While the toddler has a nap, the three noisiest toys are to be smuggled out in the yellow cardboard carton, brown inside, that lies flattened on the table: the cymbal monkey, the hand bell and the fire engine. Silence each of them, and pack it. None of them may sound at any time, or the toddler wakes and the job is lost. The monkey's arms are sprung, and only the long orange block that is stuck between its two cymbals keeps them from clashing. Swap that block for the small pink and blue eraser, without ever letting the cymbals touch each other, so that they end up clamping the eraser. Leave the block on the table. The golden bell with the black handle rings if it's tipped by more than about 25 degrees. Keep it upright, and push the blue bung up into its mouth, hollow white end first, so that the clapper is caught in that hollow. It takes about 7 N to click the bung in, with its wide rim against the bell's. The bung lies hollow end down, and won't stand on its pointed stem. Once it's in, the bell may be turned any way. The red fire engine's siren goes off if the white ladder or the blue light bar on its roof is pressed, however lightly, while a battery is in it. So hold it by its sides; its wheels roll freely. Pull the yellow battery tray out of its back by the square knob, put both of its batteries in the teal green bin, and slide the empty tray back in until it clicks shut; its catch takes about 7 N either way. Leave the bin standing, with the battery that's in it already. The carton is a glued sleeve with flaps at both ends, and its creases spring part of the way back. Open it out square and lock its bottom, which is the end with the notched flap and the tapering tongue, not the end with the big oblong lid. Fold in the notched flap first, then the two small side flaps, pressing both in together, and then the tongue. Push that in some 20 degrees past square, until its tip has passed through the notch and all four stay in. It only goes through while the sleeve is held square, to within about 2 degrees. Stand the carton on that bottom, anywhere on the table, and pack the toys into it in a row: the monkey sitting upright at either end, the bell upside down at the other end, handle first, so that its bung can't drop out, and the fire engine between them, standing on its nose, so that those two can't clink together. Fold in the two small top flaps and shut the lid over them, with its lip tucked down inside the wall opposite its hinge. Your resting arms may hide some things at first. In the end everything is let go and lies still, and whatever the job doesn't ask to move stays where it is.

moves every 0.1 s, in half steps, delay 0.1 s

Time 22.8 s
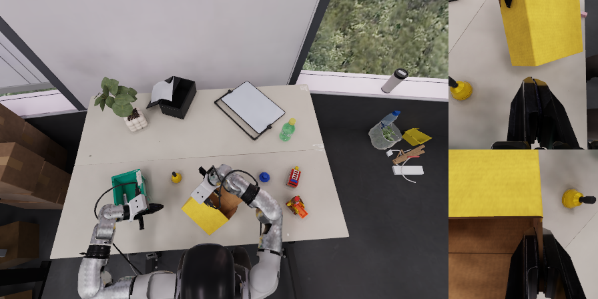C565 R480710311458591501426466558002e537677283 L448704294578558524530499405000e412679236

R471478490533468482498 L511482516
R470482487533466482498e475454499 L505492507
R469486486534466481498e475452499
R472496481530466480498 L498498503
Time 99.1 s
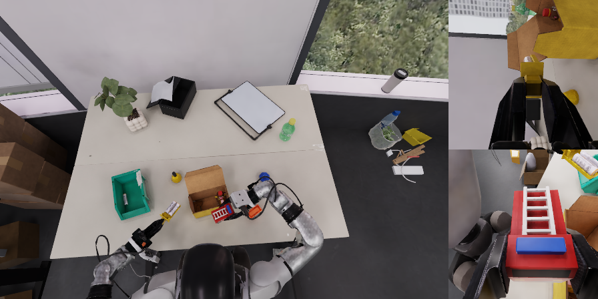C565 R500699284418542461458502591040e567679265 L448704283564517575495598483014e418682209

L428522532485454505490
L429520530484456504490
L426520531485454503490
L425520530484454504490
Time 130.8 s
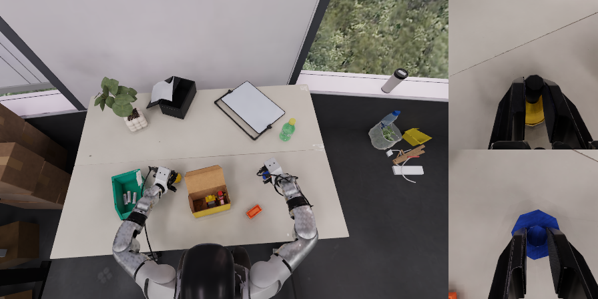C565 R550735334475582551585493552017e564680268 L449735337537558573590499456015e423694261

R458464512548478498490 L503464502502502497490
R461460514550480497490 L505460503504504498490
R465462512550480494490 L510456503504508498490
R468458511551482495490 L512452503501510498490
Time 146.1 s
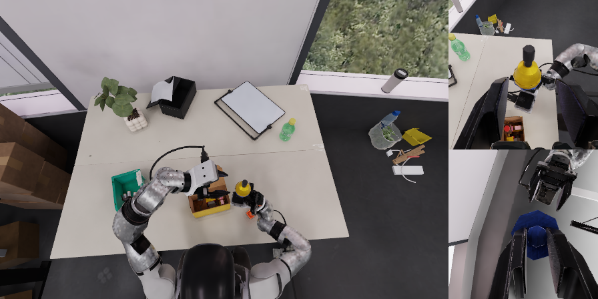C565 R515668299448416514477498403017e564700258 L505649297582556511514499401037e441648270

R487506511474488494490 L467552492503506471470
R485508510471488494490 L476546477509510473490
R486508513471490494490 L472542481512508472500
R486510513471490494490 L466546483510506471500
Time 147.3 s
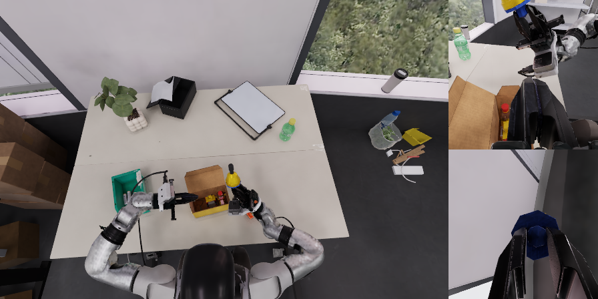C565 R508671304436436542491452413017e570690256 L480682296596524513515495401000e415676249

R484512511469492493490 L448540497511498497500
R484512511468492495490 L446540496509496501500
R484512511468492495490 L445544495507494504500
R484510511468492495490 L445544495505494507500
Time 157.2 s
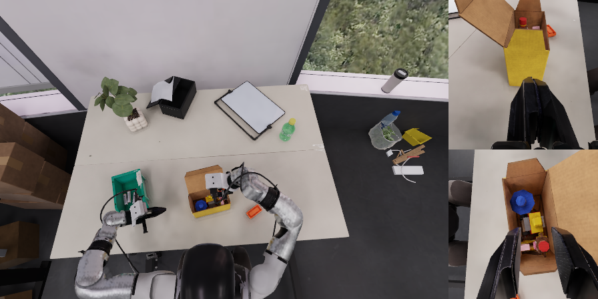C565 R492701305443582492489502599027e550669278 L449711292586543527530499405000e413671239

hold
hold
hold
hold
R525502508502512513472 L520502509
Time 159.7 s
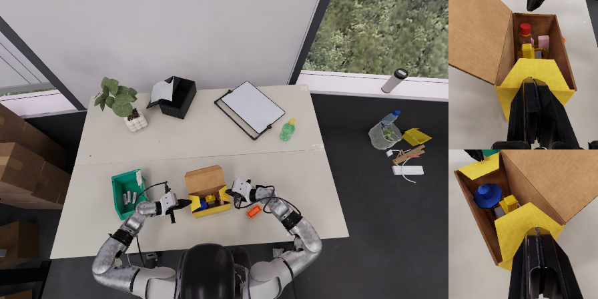C565 R505717310419554524529502596000e568688261 L469718300586545525529497404000e414686246

R531480567 L440458479506502494500
R522488573 L441460482506500494500
R507502571 L441458482507500495500
R492508574497500501500 L438458483507500495500
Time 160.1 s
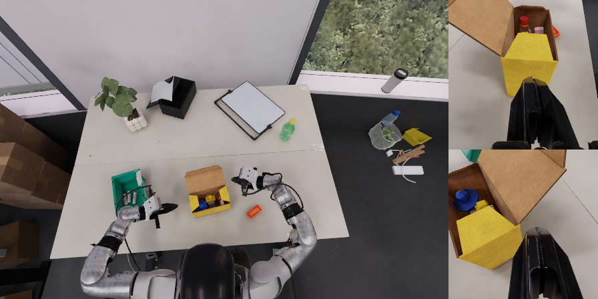C565 R509713322418551524529501596000e563687267 L457714295586545525530497405000e413676241

R484510572 L437458484507500495500
R470510555499504502500 L439462485507498495500
R448512534 L438464487509498496500
R442506520 L445474487507498495500
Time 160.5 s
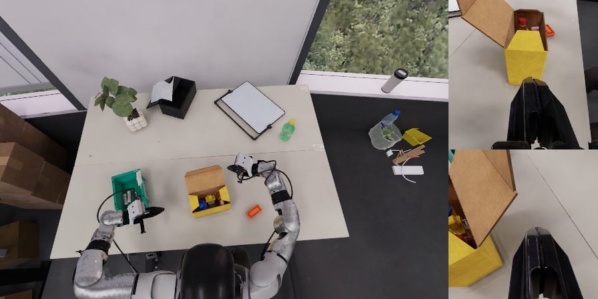C565 R504714333417550524529501596000e553687276 L446708291586544526530498405000e414668239

R464486498 L470490499519496491536
R484468477 L492506509529494489536
R497456454 L513520517538494487526
R497454442500496504500 L523526520541494489507e487584479
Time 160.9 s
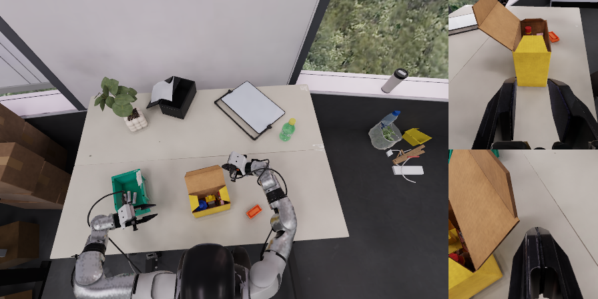C565 R500712333419552526531500595000e552686276 L442706291588535533533508406031e414670238

R500464433499496506500 L533526524545494494500e492586482
R497472426499494506500e543508462 L533522526547492499500
R500484426499496506500e541514457 L539518525547490507500
R503490428 L542520520544488507500
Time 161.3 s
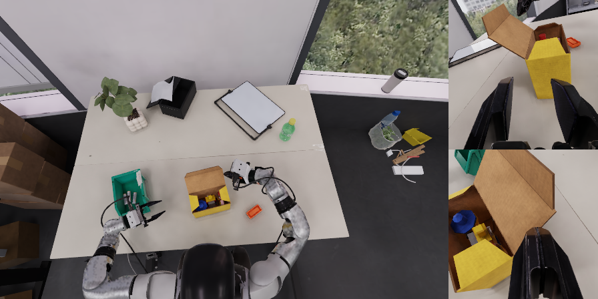C565 R502708323418552525530501595000e561686270 L447711296586520546540531413035e413684236

R503504432501496505500 L546516513543488514500
R503514435502496504500 L550512510543490518500
R494484455501496503500 L548506505541490524500
R489452471502496501500 L545502503539490525500
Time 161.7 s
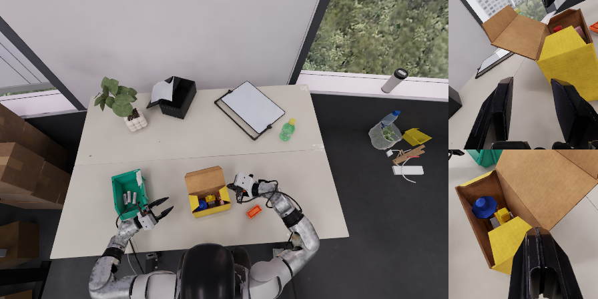C565 R505710312418552525530501595000e567687263 L453714300580514559544555429035e413690235

R486434480498498499500 L541498496540492526500
R492438482 L538494494540494526500
R495462485494500499500 L534492490542500527500
R497486489 L531490490543502525500
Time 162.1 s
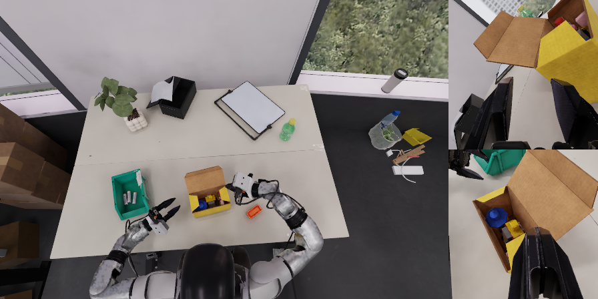C565 R503699310419553525529499596000e568683263 L459714300574512566537576446035e414692232

R498500492 L529488487544508524500
R499500495 L525488485542512523500
R499498495 L523488481542518520500
R498498496 L522486478538524518500e510526503
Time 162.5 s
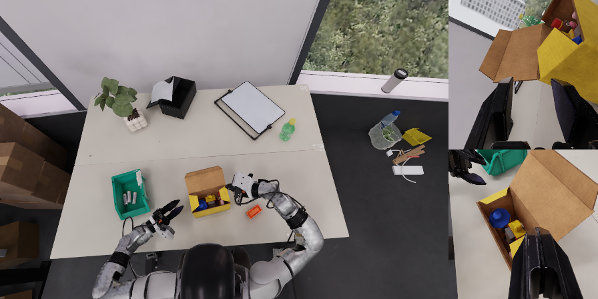C565 R503699309419554525529500596000e567681263 L463712298575506566523591466035e415695231

R498500496 L518486478536530514500
L515486479533534515500
L510492483520524509500
L507496483515524506500
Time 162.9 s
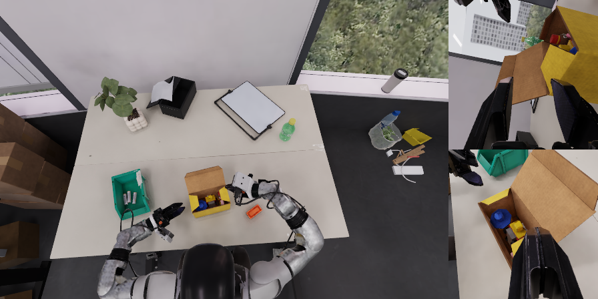C565 R503699309419553524529501596000e568681263 L465710296585500553510598483035e416698233

L507492483515528506500
L509492484515526506500
L508496482510530506500
L507494481510534506500
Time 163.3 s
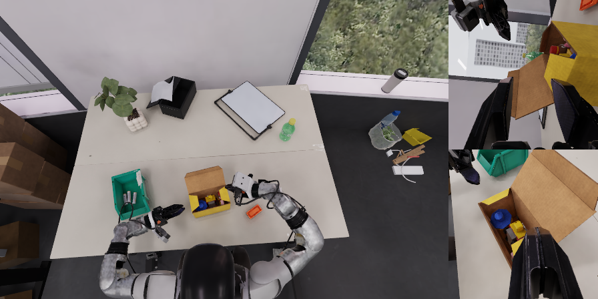C565 R503699309419553524529501596000e568681263 L466708294591500540504600492035e417699238

L506494485507530504500
L504504486501518503500
L505504491497508501500
L506500494e497494501
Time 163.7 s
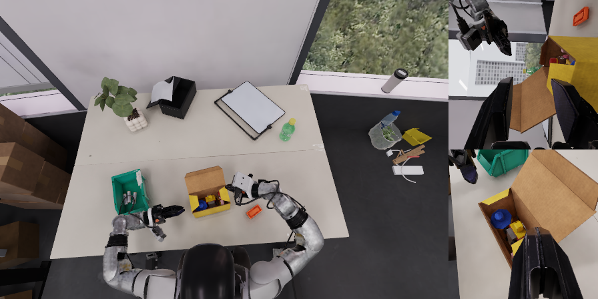C565 R503699309419553524529501596000e568681263 L466707292596501527500600495035e417699243

L506496497
L505494499
L505496499
hold
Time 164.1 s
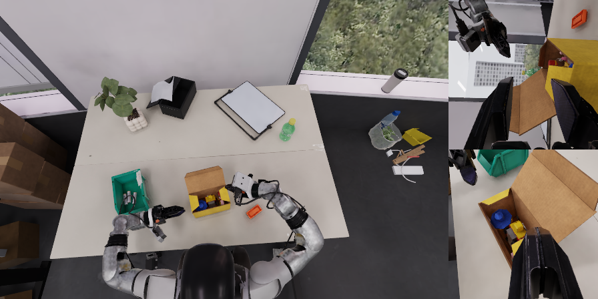C565 R503699309419553524529501596000e568682263 L466707292596502526500600495035e417698244

hold
hold
hold
hold
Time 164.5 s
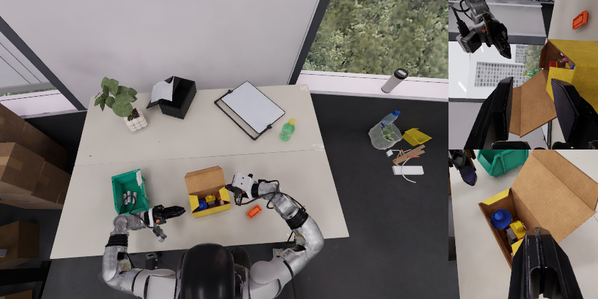C565 R503699309419553524529501596000e567682264 L467707291597501526500600495035e417698244

R514512524501498503500
R525524549
R535536567503498502500
R530544568
R524546570503498499500
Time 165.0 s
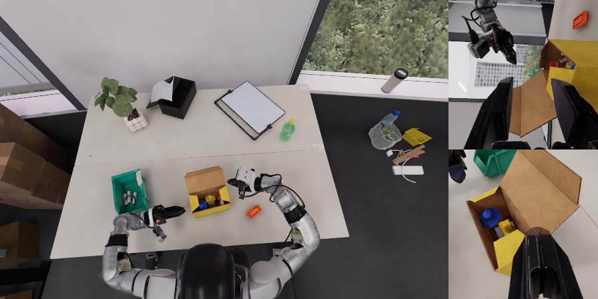C565 R506702316416550522528503596000e565684266 L467707291597501526500600495035e417698244

R519548567503498499500
R514552566
R499556562504498498500
R493556559504498498500
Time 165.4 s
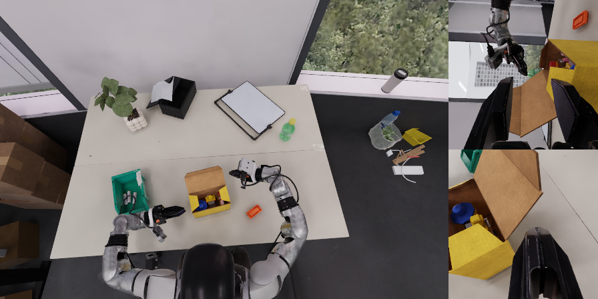C565 R507711327415548522526503596000e558688272 L467707291597501526500600495035e417698244

R477546542504498498500
R457538526504498498500
R447528511
R462512506
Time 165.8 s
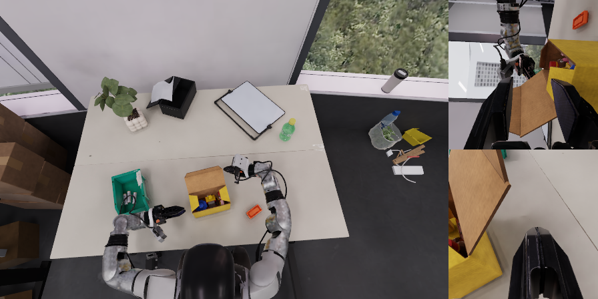C565 R500719334414546521525504597000e548691277 L467707291597501526500600495035e417698244

R470502499505498496500
R483486490505496496500
R493474484
R500464477
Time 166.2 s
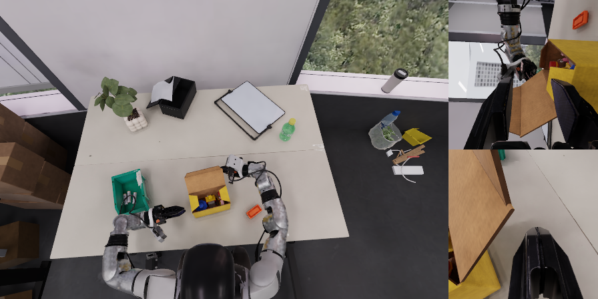C565 R497719334414547522525501597000e547692278 L467707291597501526500600495035e417698244

R497460470
R500460465
R502462462
R501468454
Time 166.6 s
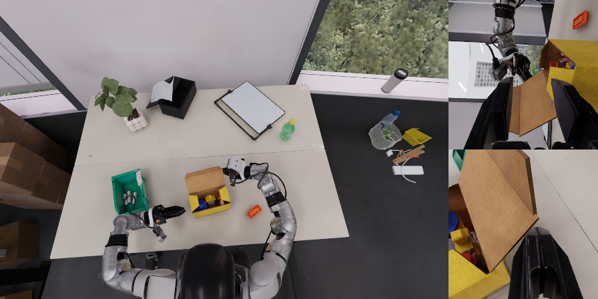C565 R498713329415548522525501597000e553691275 L467707291597501526500600495035e417698244

R503472448
R501478447
R502484453
R498488455
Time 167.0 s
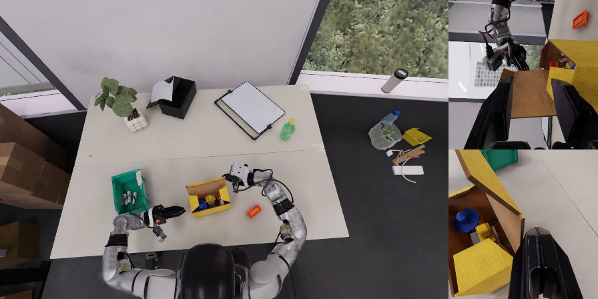C565 R501711322415548522526501597000e560690270 L467707291597501526500600495035e417698244

R501492459
R500498461
R502502462
R502478464499498497500
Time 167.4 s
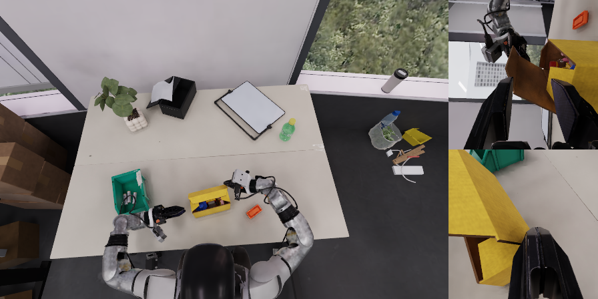C565 R502711316415548522526501597000e564690265 L467707291597501526500600495035e417698244

R502450469499500495500e513478494
R501436470496502491500e509466501
R506432474497506489500
R507456481498504492500
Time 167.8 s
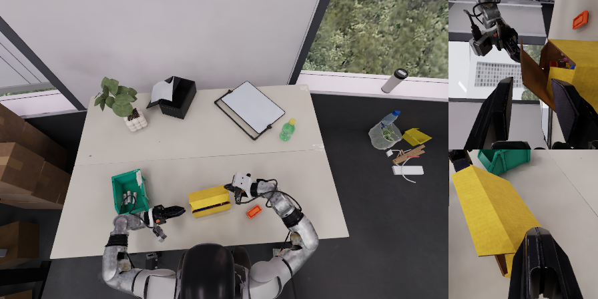C565 R502703310417551522526501596000e566687264 L467707291597501526500600495035e417698244

R503482488
R499498497
hold
hold
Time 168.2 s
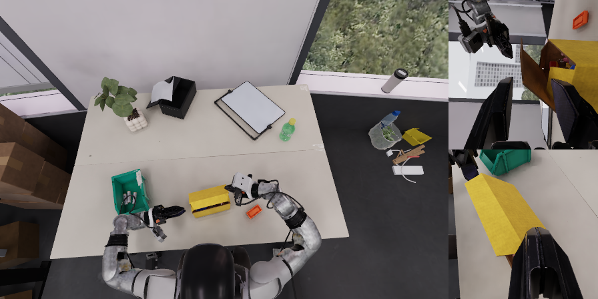C565 R503699308418553522527502596000e567684264 L467707291597501526500600495035e417698244

hold
hold
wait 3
L509490505486500496500
L520482509474500494500
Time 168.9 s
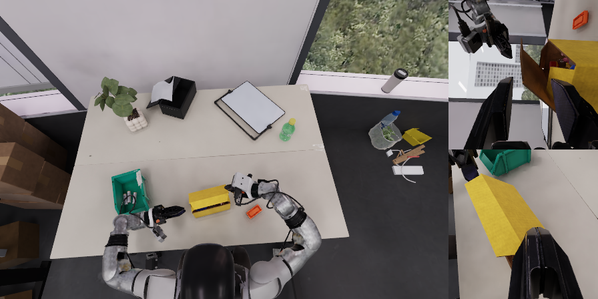C565 R503699309418553522527501596000e567684264 L467707291597501526500600494035e417698244

L526486511476500493500
L528496507485498494500
L523502504495500497500
L521500503
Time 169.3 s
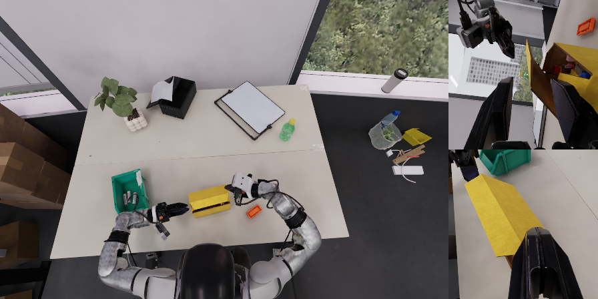C565 R503699309418553522527501596000e567684264 L471705293597502526503599484035e416694246

L518500506
L519502504
L516502505
L514502504
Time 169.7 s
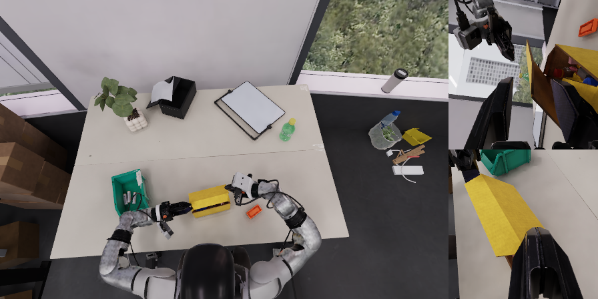C565 R503699309418553523527501596000e567684264 L474705294597502526503599484035e416694247

L508500502498500499464
L504500500498500499465
L503500499500500500479
hold
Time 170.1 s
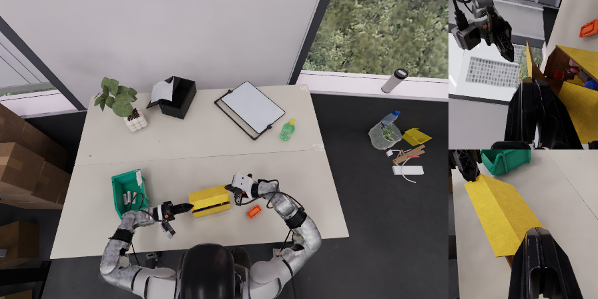C565 R503699309418553523527501596000e567684264 L475705294597501526503599483002e417695247

hold
hold
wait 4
L501504498514500504499
L501506498531500507499
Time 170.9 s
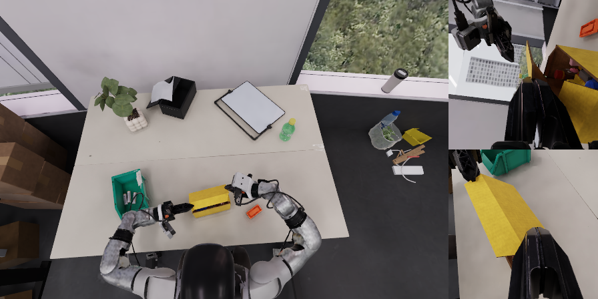C565 R503699309418553522527501596000e567684264 L475705294597501526503599484002e417695247

L501508498542500511499
L498508499546500513499
L498506499546500513499
L498506499546500513499
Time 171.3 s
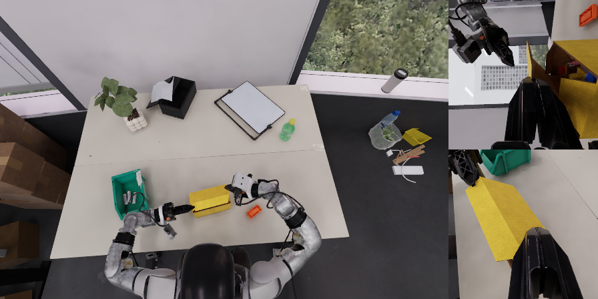C565 R503699309418553522527501596000e567684264 L476706293597501526498600507002e418700245

L499508497546500513499
L499508497546500513499
L498508499546500513499
L498506499546500513499
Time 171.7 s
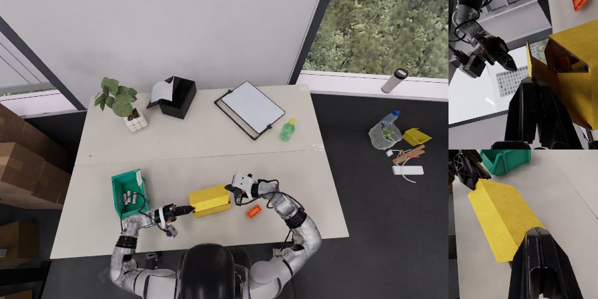C565 R503699309418553522527501596000e567684264 L476708293597500526491594533002e420704243

L498508499546500513499
L500508500546500513499
L500510500546500513499
L500510500546500513499
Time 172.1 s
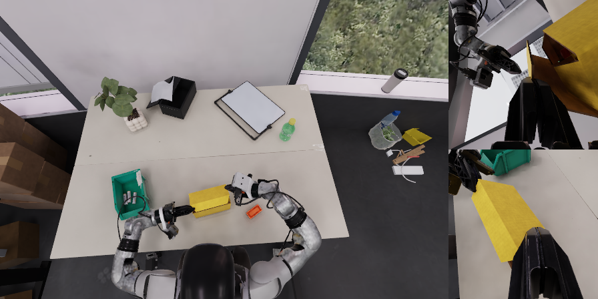C565 R503699309418553522527501596000e567684264 L476709293596500526485581556002e421706241

L500510500546500513499
L500508500546500513499e488484493
L500510500544500512499e486478496
L500510500544502512499
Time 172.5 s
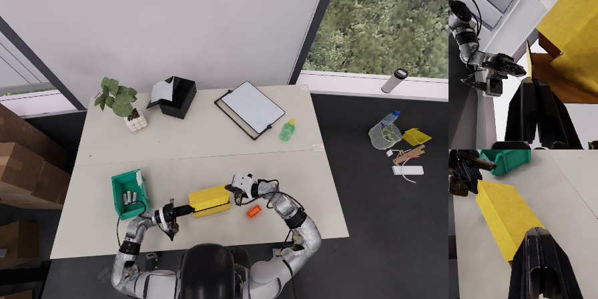C565 R503699309418553522527501596000e567684264 L475710293596500527479562576002e421706239

L502510501544502512499
L502510501544500512499
L503512499544500512499
L502510501544500512499
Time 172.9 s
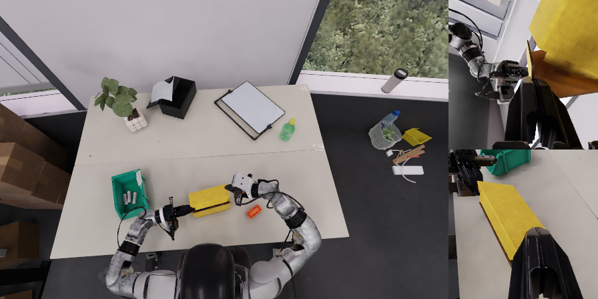C565 R503699309418553522527501596000e567684264 L475711294596499526476538589002e418702240

R490506489500496500500 L501514498542500511499
R477512480500494500500 L500516496539500509499
R468516472499492502500 L500516496529500506499
R466516471499490502500 L500514496521500503499
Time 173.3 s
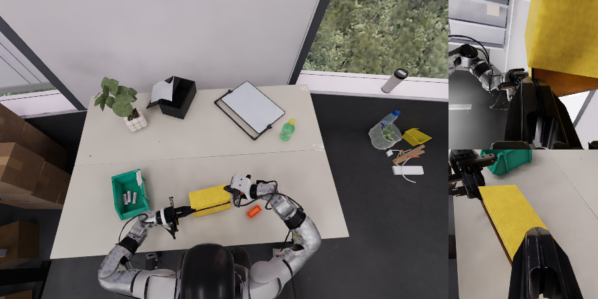C565 R501700307418553522526500597000e567684264 L476714293597500525475515596002e416695243

R475514476497492501500 L500510496514500504499
R484510484 L500508496508500502499
R486510485 L499506497
R485508486499496502500 L498506499
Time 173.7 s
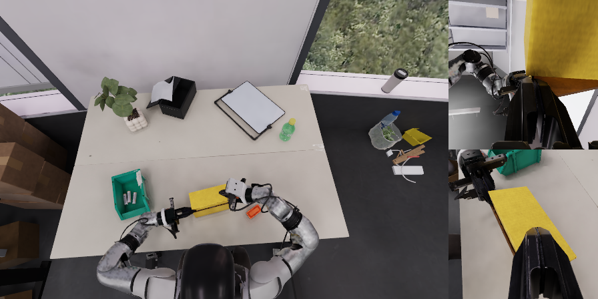C565 R497702304418553519523500597000e566686265 L476715293597499526474507596002e416693246

R484510484 L498506499
R486510485499494502500 L498506499e500488512
R484508484497494501500 L499508497e499486513
R485506486 L500510496
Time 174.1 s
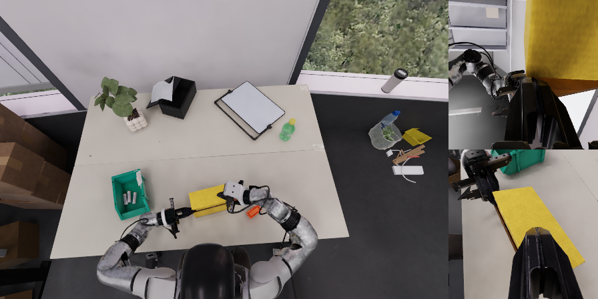C565 R495703302417553518521500598000e565687265 L476715293597499525475506597002e416692246

R489506491 L498508496
R492504493 L498506499
R496502495 L498506499
R496500495 L498504499
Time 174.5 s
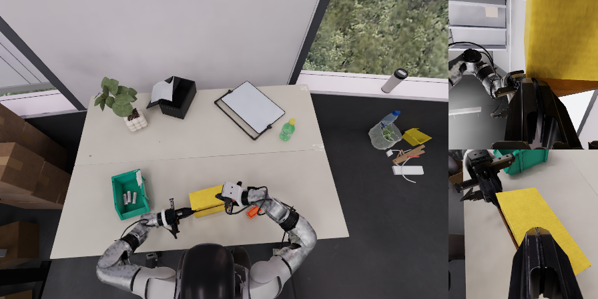C565 R494703302417553517520501598000e565687265 L476716292597499526474506596002e416691247

R496500495 L498504499
R496500495 L498504499
R498500496 L498504499
L498504499
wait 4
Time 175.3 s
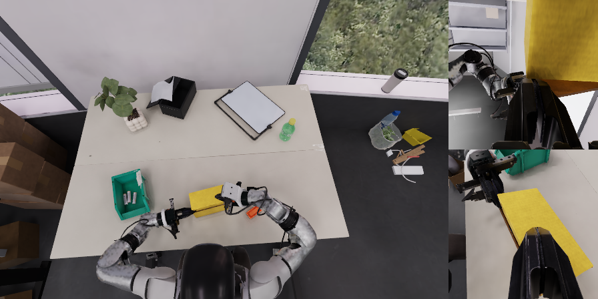C565 R494703301417553516520501598000e565688265 L476716292597499526474506596002e416691248

R490528494500498500500
R480556486500496500500
R481560489
R491538499505498499500
R498520503
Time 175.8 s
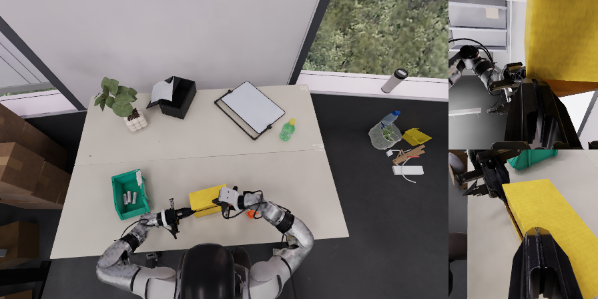C565 R491711298416553513517504598000e564692264 L476716292597500526474506596002e416691248

R501510503 L500500500500500500514e499490509
R502506504 L500500500500500500507e499490509
R502502504
R502504504
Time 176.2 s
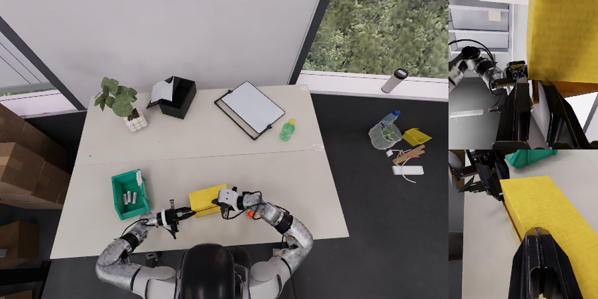C565 R491713299416552513517502599000e564693264 L476717292597501524476506597009e416690249

R503502502
R502502501 L502496501
R502502501 L502496501
R502506501 L491498499
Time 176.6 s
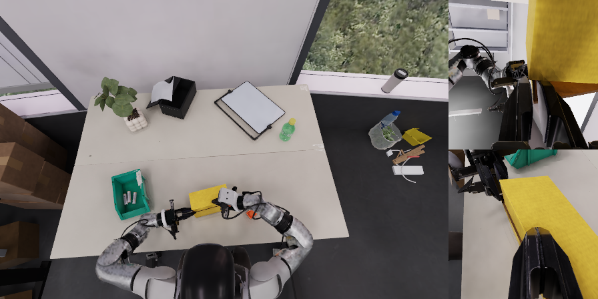C565 R491713299416552514517502599000e564693264 L476717292597500525475507597007e416690248

R502508501 L481498496
R502510501 L474498494
R500512500 L470500492
R501518498 L464500490
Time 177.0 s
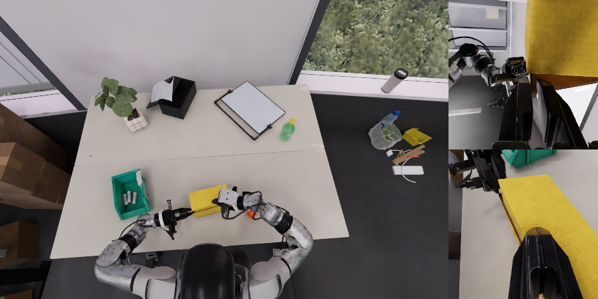C565 R491714299416552514517501599000e564694264 L473716291597500526475507596007e415689248

R501522498 L459500490
R501518498 L466500494
R500514500 L479488497
R500510500 L488482497e496474502
